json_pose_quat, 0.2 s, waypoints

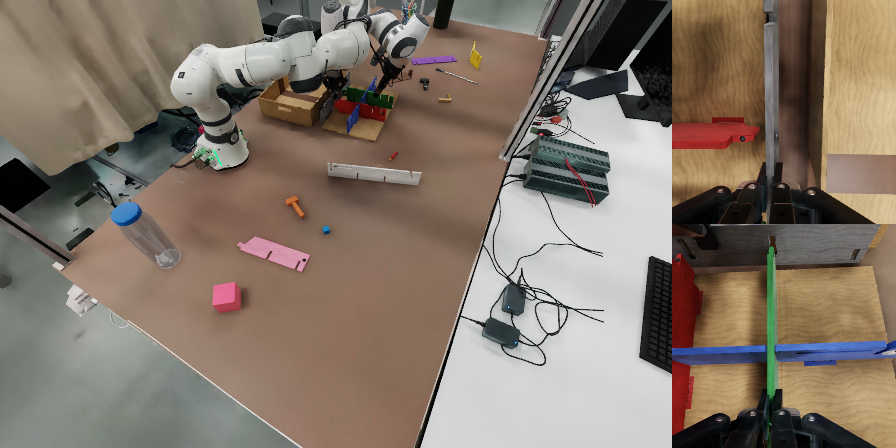R 376 67 73, -41 -4 -91, -10 100 0, 7. L 203 -23 71, 0 -1 -100, -100 -10 0, 7. Camera 852 -1152 858, -30 50 -81, 88 48 -2
{"right": {"position": [0.376, 0.067, 0.073], "rotation": [0.211, 0.046, -0.976, 0.012], "gripper": 0.007}, "left": {"position": [0.203, -0.023, 0.071], "rotation": [0.000, 0.741, -0.671, 0.004], "gripper": 0.007}}

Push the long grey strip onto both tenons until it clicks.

{"right": {"position": [0.377, 0.068, 0.073], "rotation": [0.208, 0.046, -0.977, 0.011], "gripper": 0.000}, "left": {"position": [0.207, -0.025, 0.067], "rotation": [-0.001, 0.743, -0.669, 0.000], "gripper": 0.000}}
